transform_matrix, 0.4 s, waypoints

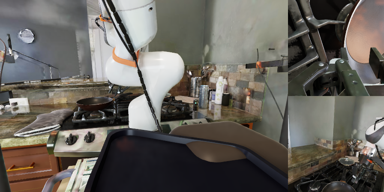R 358 112 145, 16 49 -86, 23 83 51, 32. Camera -488 90 295, 96 -18 -20, -18 -98 -2
matrix: -0.961 0.228 0.158 0.358 0.277 0.828 0.488 0.112 -0.019 0.513 -0.858 0.145; gripper: 0.032

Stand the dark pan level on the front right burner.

matrix: -0.960 0.241 0.140 0.358 0.278 0.833 0.477 0.102 -0.001 0.497 -0.867 0.141
